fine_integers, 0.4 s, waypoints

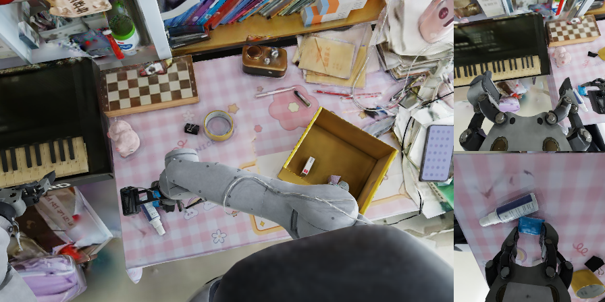R 385 195 25, 0 36 -93, 100 2 1, 45. L 458 458 239, 80 -10 -59, -14 -99 -2, 121. Camera 191 51 1032, 28 -6 -96, -20 -98 0
38493,19493,2511,-19995,-20420,-3868,4464,45829,45828,23864,27521,-2083,13999,12060

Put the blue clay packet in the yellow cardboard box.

38840,19403,6901,-20010,-20394,-3971,0,45813,45830,23851,27521,-2083,14000,12060
